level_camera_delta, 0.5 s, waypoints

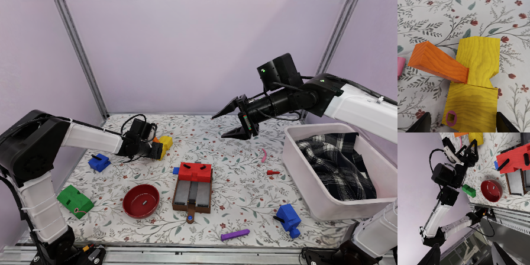R 60 321 412, -84 53 13, 44 80 -40, 58. L -207 594 591, 13 73 67, 98 2 -21, 72. Camera 649, 0 64 77, 100 1 0

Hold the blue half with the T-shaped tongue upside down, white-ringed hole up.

R541581512497488465499 L503477484500501499499
